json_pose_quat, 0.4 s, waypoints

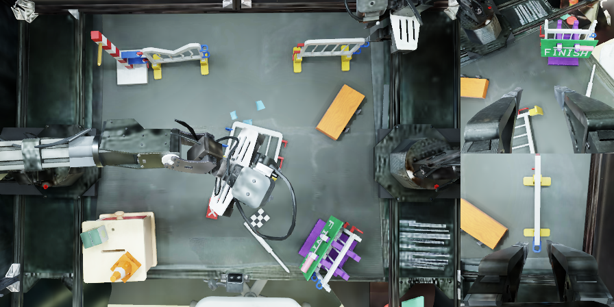R 288 -294 177, 0 29 -96, 100 4 1, 21. L -40 -73 272, -31 -76 -57, -91 41 -4, 35. Camera 8 -8 853, 2 3 -100, 0 -100 -3
{"right": {"position": [0.288, -0.294, 0.177], "rotation": [0.102, -0.686, -0.713, -0.104], "gripper": 0.021}, "left": {"position": [-0.040, -0.073, 0.272], "rotation": [0.376, 0.474, -0.750, 0.267], "gripper": 0.035}}

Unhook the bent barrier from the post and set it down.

{"right": {"rotation": [0.103, -0.685, -0.713, -0.104], "gripper": 0.022}, "left": {"position": [0.099, -0.022, 0.223], "rotation": [0.233, 0.565, -0.768, 0.190], "gripper": 0.036}}
